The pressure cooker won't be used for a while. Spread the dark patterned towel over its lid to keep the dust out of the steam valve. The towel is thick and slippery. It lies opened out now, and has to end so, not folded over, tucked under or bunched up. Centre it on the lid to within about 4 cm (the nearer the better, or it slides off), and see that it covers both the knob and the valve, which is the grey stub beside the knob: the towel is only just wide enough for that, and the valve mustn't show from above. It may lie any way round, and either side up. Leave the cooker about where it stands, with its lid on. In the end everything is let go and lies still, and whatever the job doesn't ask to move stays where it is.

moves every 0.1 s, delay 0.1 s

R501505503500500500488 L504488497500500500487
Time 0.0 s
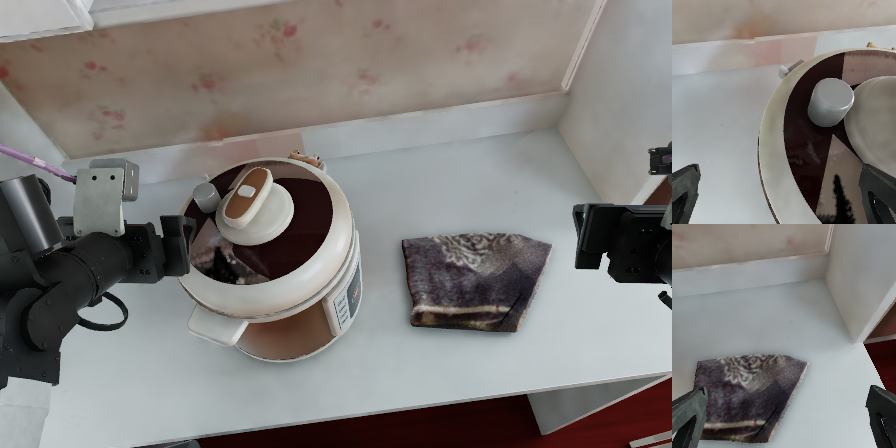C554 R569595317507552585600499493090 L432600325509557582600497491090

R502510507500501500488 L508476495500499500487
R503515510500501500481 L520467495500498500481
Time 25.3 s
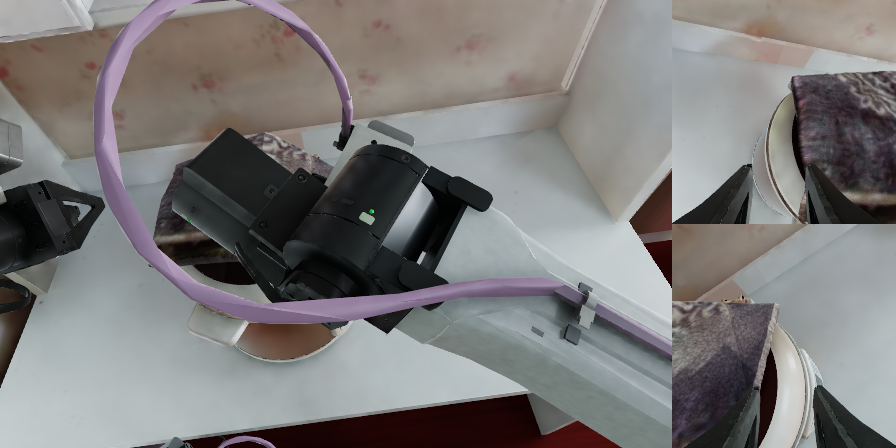C554 R495588318507563577590530467030 L422582319516561578596471503029

R493498497498497503500 L503496499
R493498497498498503500 L502497499
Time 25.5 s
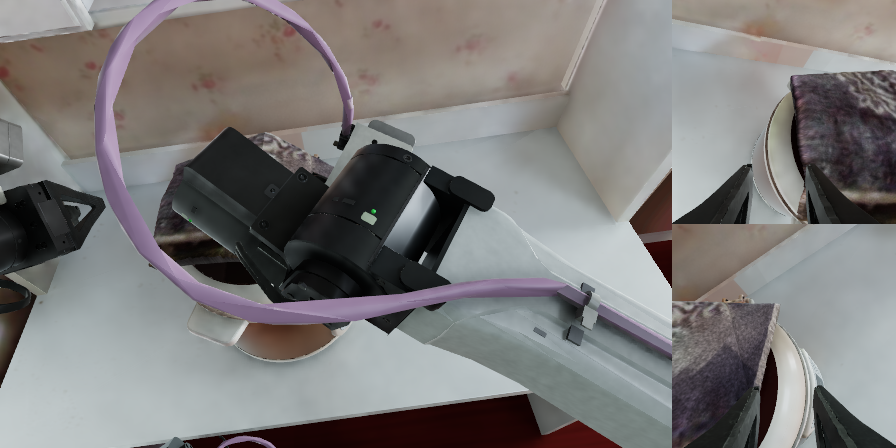C554 R495588318506564577590530468030 L423582318516561578596471503029

R494499498499498502500
R496501499
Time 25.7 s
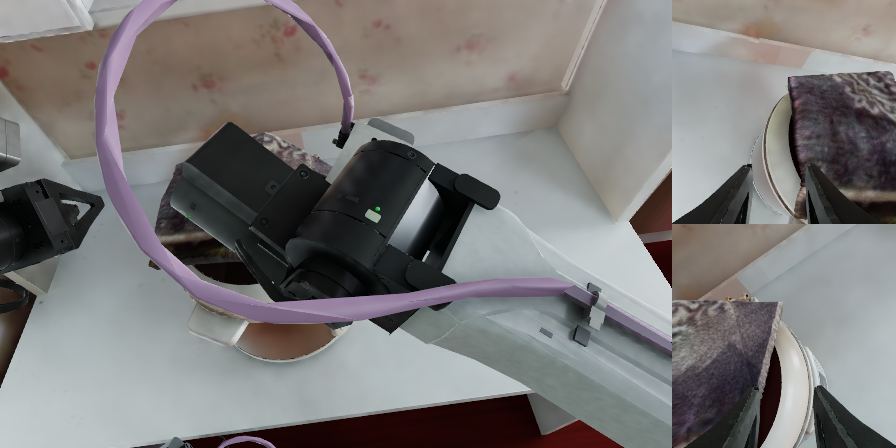C554 R494587317505564577589532468030 L423581318516560578596471502029

R497503500
R498502500
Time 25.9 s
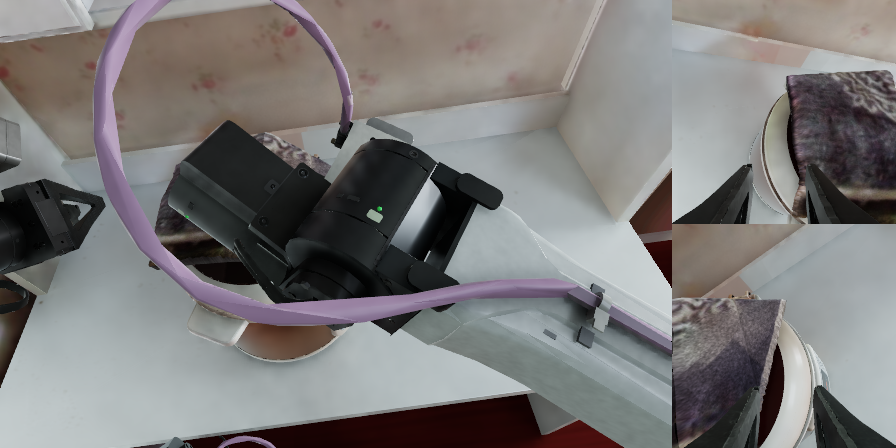C554 R494587317504564576589532469030 L423581318517560578596470502029

R499502501
R499502501
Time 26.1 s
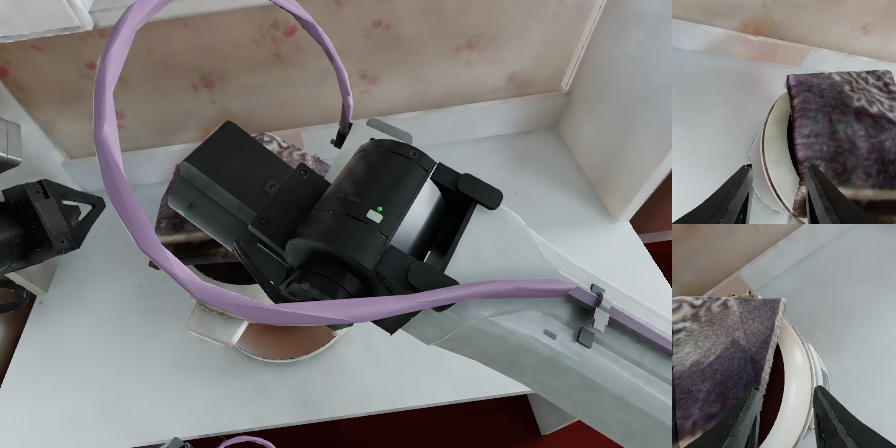C554 R493587317503565576589532469030 L423582318517561578595470502029

R499502501
R499502501
R500502501
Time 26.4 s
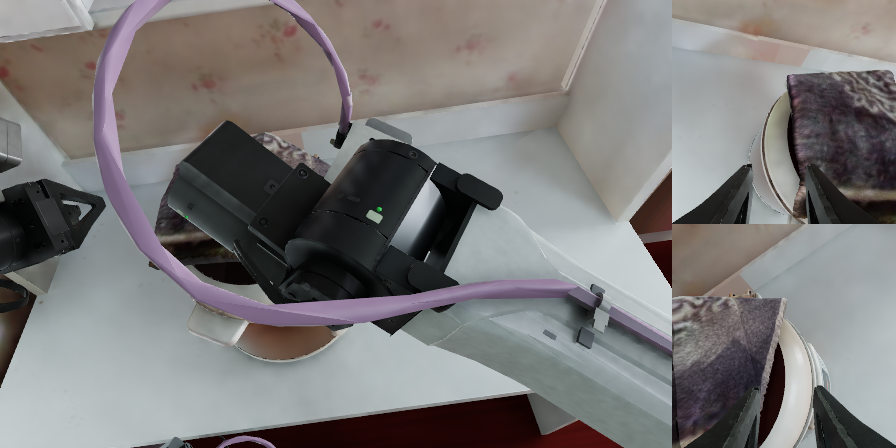C554 R493587317503564576589532469030 L423582318517561578595470502029

R500502501
R500502500
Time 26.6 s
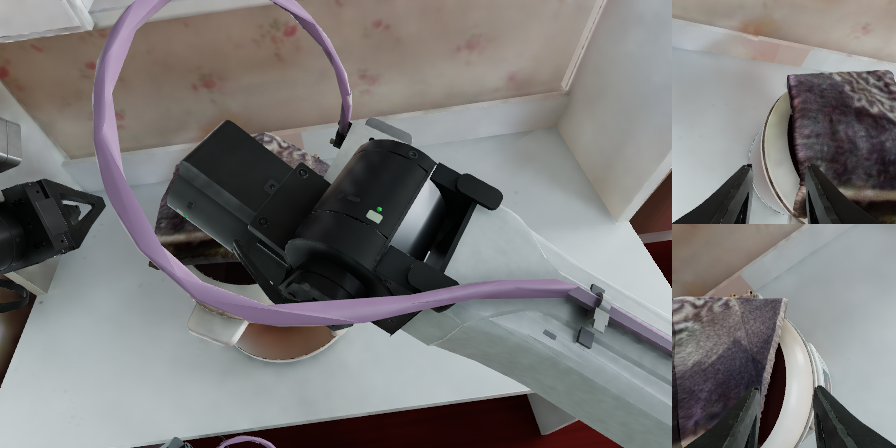C554 R493587317503564576589533469030 L423582318517561578595470502029

hold
hold
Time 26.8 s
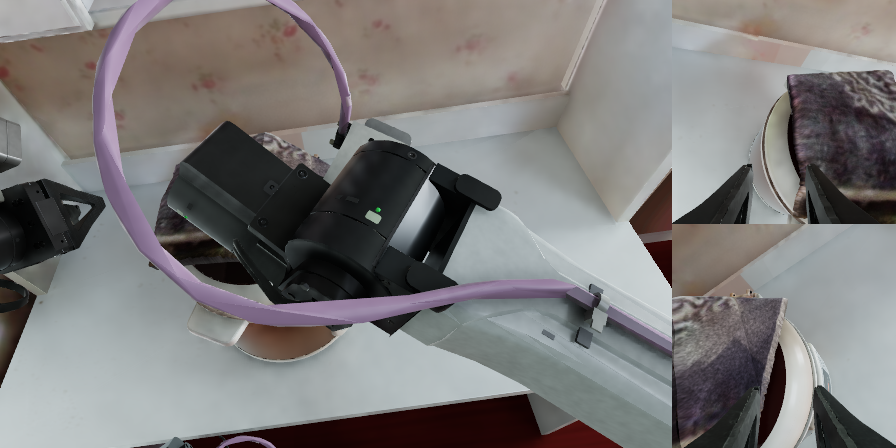C554 R493587317503564576589533469030 L423582318517561578595470502029

hold
hold
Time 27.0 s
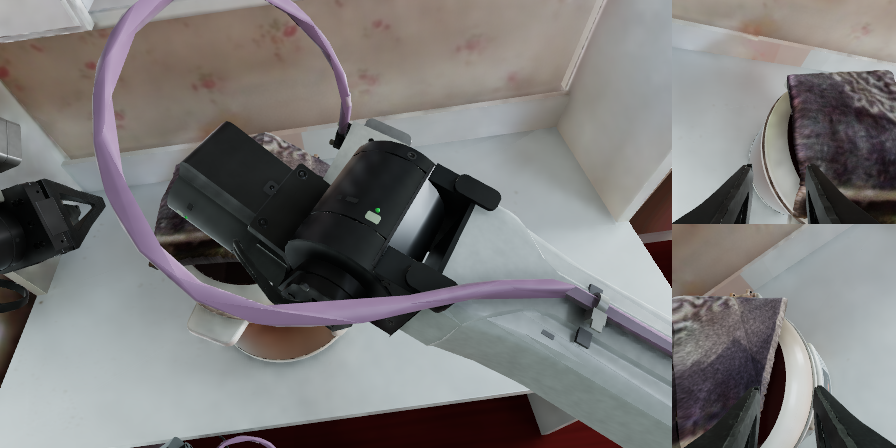C554 R493587317503564576589532469030 L423582318517561578595470502029

hold
hold
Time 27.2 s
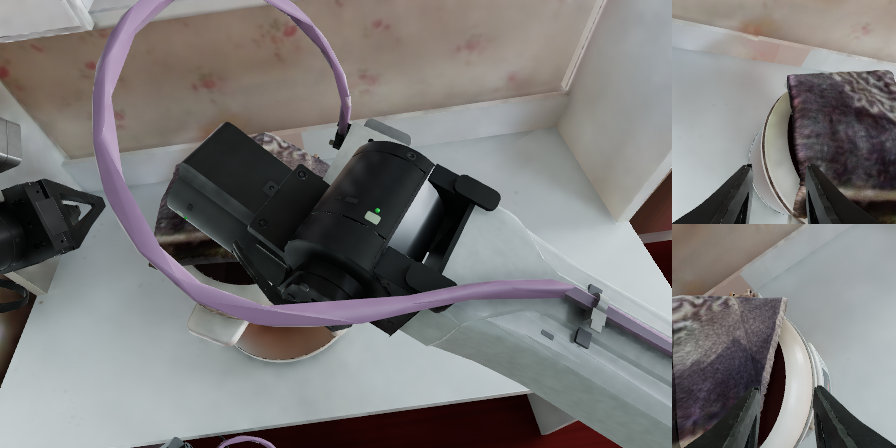C554 R493587317503564576589532469030 L423582318517561578595470502029

hold
hold
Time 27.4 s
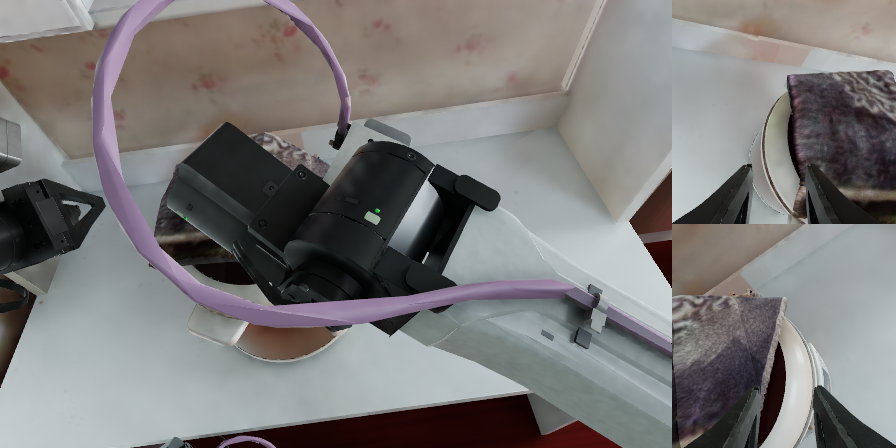C554 R493587317503564576589532469030 L423582318517561578595470502029

hold
hold
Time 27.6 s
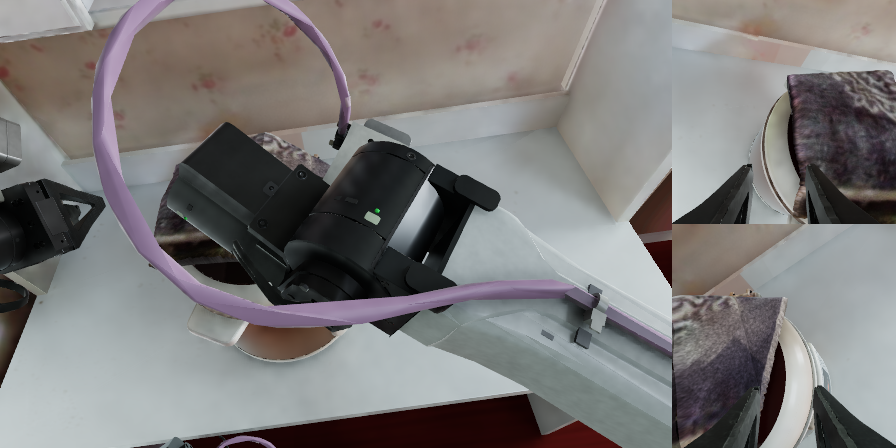C554 R493587317503564576589532469030 L423582318517561578595470502029

hold
hold
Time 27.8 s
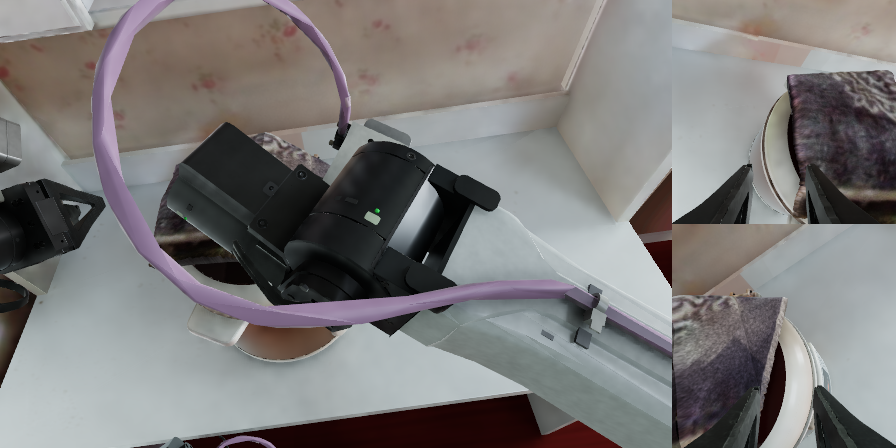C554 R493587317503564576589532469030 L423582318517561578595470502029

done
